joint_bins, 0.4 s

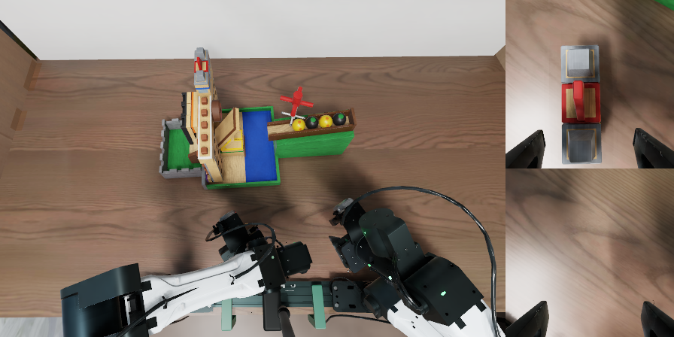R joints 33 34 34 -60 1 -1, 143 -160 145, 43 26 -87, 55 -84 2, 57. L joints -75 88 46 -58 -28 -109, 132 83 83, 41 27 -87, 55 -83 0, 57. Camera 60 37 806, 34 2 -94, 0 -100 -2

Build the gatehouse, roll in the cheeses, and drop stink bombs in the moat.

128 128 128 128 128 128 160 131 130 122 137 127 132 161
